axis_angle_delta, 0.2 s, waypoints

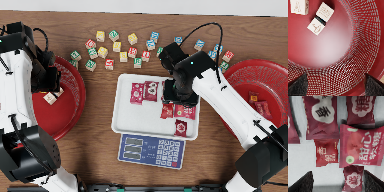R 292 -67 161, 1 1 -100, -12 -99 -1, 55. L 320 343 185, 0 0 -100, 0 -100 0, 62. Camera 27 70 913, 35 -4 -94, -1 -100 4

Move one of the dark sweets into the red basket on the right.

right position: 0.1 1.2 -0.5; rotation: -0.31 0.35 -0.88 2.9; gripper: 5.6
left position: 0.0 0.0 0.0; gripper: 6.2
